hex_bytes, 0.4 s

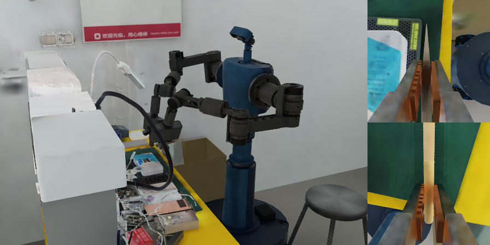R -169 797 1854, -12 99 -8, -56 0 83, 7. L -106 749 1711, -22 88 42, 91 3 42, 7. Camera 833, 0 34 94, 100 0 0

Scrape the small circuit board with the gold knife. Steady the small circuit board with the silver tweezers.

7D86124DB9EA76F9C2F155294E95EA9075A4910F27
